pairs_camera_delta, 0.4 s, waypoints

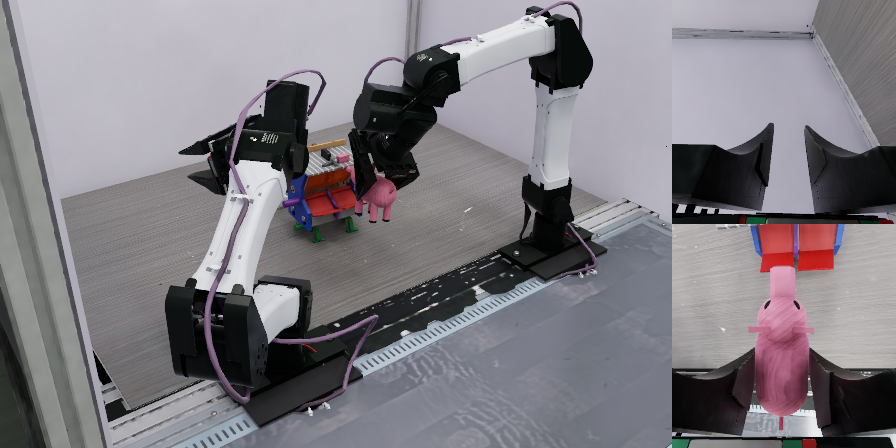R 64 -59 1259, -43 45 78, 85 -8 51, 52. L -214 -93 1055, -68 -12 72, 26 88 39, 35. Camera 745, 0 -86 -50

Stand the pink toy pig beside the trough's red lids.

R: position x=-27 y=+87 z=+42 rotation rx=+9.3 ry=+2.2 rz=-5.5 grip=-41 | L: position x=+0 y=+0 z=+0 grip=+1
